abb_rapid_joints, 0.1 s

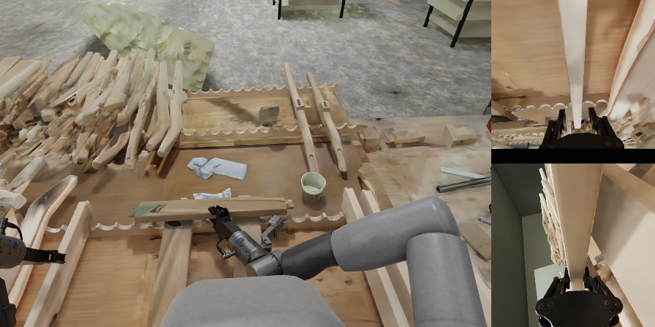R joints 101 13 -128 -98 -132 -31 38, 556 87 98, 83 50 -25, -28 -1 -96, 21. L joints -36 105 31 -110 54 -60 -26, 405 448 133, 48 0 -88, -1 100 0, 41. Camera -45 20 790, 76 -3 -65, -4 -100 0
T_ROB_R: MoveAbsJ [100.6,13.1,-128.2,-98.4,-132.1,-31.3,38.0], vmax, fine, tool0;
T_ROB_R: g_MoveTo 21.1;
T_ROB_L: MoveAbsJ [-36.0,104.8,31.4,-109.8,54.2,-59.6,-26.4], vmax, fine, tool0;
T_ROB_L: g_MoveTo 40.7;

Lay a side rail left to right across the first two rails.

T_ROB_R: MoveAbsJ [100.8,13.1,-128.1,-98.3,-132.1,-31.3,38.2], vmax, fine, tool0;
T_ROB_R: g_MoveTo 0.0;
T_ROB_L: g_MoveTo 40.0;
